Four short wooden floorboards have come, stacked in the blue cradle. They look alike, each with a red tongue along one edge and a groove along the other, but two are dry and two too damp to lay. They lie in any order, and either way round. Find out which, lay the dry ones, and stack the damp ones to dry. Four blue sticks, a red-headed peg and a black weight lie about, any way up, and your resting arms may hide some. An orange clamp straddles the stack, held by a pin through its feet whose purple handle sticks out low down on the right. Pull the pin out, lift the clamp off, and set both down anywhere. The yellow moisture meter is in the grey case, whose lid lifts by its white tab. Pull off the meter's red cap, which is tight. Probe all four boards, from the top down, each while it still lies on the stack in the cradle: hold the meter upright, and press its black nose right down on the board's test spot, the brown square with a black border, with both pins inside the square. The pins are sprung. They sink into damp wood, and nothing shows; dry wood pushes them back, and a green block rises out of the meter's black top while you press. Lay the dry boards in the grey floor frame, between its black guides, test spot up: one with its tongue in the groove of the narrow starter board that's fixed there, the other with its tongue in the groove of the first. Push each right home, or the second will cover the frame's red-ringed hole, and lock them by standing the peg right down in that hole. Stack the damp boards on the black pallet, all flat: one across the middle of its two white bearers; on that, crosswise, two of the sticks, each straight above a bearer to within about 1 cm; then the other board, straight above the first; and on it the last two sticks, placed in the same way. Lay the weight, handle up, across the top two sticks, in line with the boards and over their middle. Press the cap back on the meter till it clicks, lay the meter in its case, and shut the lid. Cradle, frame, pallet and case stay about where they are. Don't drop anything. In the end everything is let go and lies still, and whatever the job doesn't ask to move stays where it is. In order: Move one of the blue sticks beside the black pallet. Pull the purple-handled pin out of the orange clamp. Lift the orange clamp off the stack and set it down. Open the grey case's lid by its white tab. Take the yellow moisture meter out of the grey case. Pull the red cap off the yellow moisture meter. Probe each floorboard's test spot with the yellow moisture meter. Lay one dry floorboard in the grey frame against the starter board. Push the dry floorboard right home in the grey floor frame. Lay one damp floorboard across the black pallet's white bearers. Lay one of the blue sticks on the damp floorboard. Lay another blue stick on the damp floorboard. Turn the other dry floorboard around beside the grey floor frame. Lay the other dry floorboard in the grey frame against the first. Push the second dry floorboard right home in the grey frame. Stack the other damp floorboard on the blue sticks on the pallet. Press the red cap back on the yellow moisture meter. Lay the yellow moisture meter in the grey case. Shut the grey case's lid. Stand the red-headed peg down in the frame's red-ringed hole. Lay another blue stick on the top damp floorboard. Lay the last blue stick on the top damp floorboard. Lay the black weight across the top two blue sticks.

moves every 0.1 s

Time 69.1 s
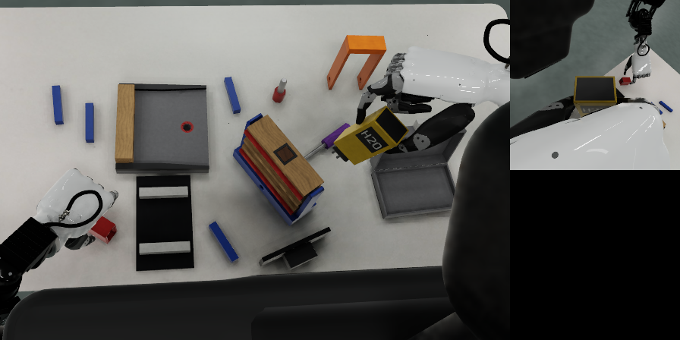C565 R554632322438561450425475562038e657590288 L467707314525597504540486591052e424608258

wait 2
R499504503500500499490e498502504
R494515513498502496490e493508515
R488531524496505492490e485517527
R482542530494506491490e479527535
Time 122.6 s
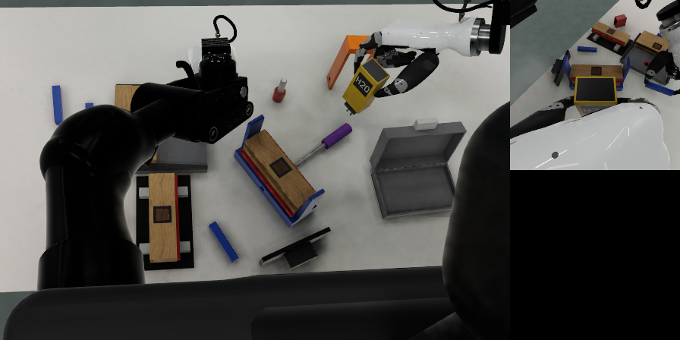C565 R568665362442565451436502577039e641606308 L520706383549587507474507596073e475629307

L497488499e494485503
L497487497e493482503
L497481500
L497487500
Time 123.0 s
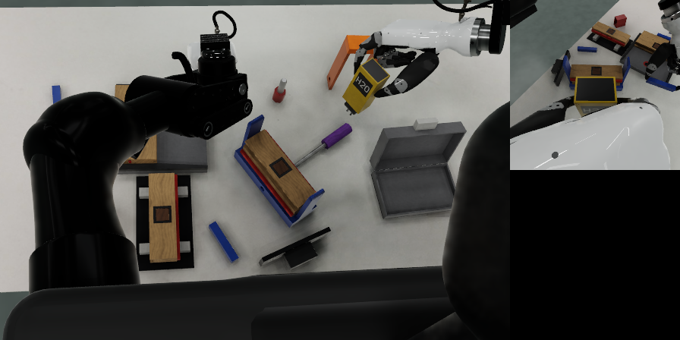C565 R568665362442565451436502577039e641606308 L520701381549587508473507596073e472624308

L497489499
L497487498
L497484497e494479502
L497488499e498480503
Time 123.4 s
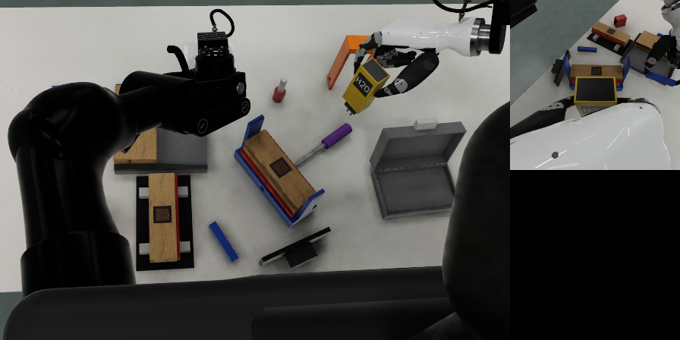C565 R568665362442565451436502577039e641606308 L519699379549587507473508596073e470620308

L499483502
L499485498
L497485497
L498488499e500480501
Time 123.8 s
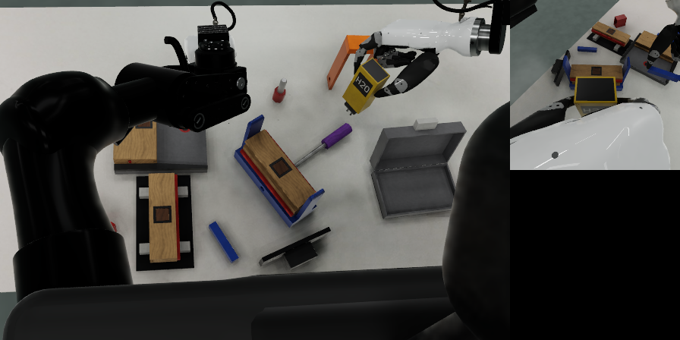C565 R568665362442565451436502577039e641606308 L518693378549587507474507596073e468615308

L497488499e502477501
L501481500
L499482498
L497489499
